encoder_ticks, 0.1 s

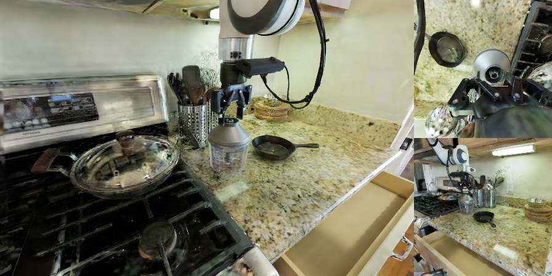R joints 9 20 11 -108 -5 128 12, 594 210 165, 0 0 -100, -18 98 0, 75. Camera 202 502 355, 78 -42 -46, -47 -88 -1
2154,2273,2175,824,1991,3504,2187,75

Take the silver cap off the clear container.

2153,2273,2176,824,1991,3504,2187,71
